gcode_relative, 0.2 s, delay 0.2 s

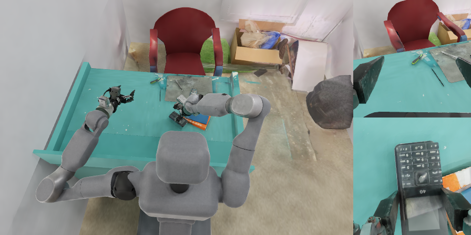R 498 27 52, 20 27 -94, 81 -59 0, 54. L 537 329 295, 92 -25 -28, -27 -96 -2, 88. Camera -179 17 1212, 51 2 -86, 7 -100 2

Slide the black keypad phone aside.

T1 G91 G1 X-2.0 Y1.5 Z-18.2 A0.0 B0.2 C-0.1 S39.6
